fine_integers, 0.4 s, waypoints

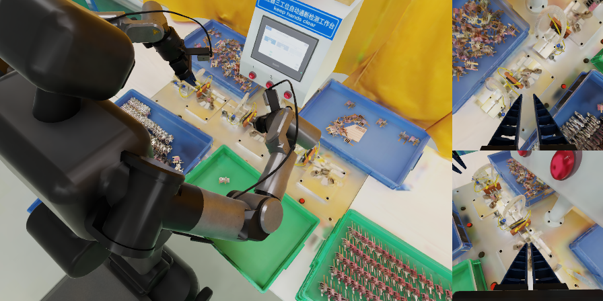R 516 -155 97, 38 55 -74, 82 -57 1, 6. L 482 152 128, 27 -28 -92, -73 -68 0, 22. Camera -58 -435 959, 39 31 -86, 62 -78 0
51608,-15476,9740,-23573,-12434,-9083,602,48184,15151,12794,26909,-11717,5461,2154

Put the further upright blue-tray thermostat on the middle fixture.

52985,-16104,5919,-23592,-12286,-9127,0,48205,15112,12732,26923,-11701,5465,2236
